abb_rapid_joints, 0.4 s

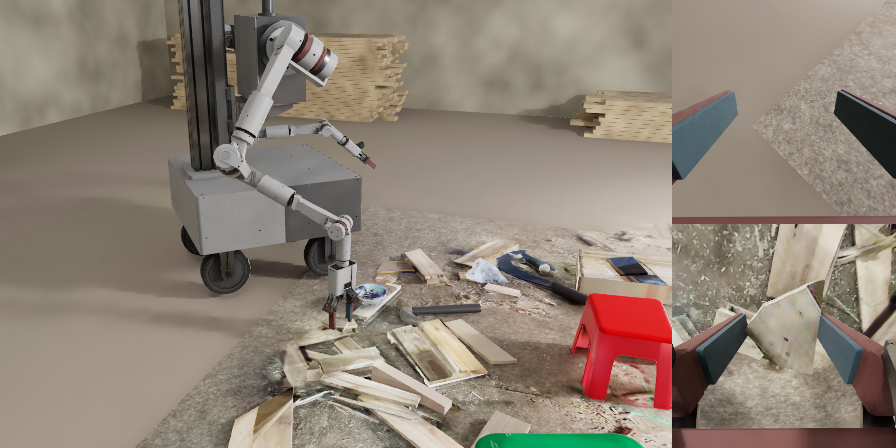R joints 56 -76 -54 -84 33 67 28, 57 -604 56, -3 1 -100, -93 -37 2, 61. L joints -80 -89 102 -103 14 46 -17, 646 395 238, 75 1 -66, 0 -100 -2, 78. Torso joints 86. Base. Camera -604 -2114 972, 37 86 -34, 92 -39 0
T_ROB_R: MoveAbsJ [55.9,-75.6,-54.2,-83.5,32.6,66.7,27.8], vmax, fine, tool0;
T_ROB_R: g_MoveTo 61.0;
T_ROB_L: MoveAbsJ [-80.3,-88.6,102.2,-102.8,14.2,46.1,-16.8], vmax, fine, tool0;
T_ROB_L: g_MoveTo 78.2;
Set_torso [86.1];
Set_base [0.0,0.0,0.0];

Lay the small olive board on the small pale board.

T_ROB_R: MoveAbsJ [57.8,-77.3,-58.1,-87.9,28.8,67.1,22.5], vmax, fine, tool0;
T_ROB_R: g_MoveTo 43.1;
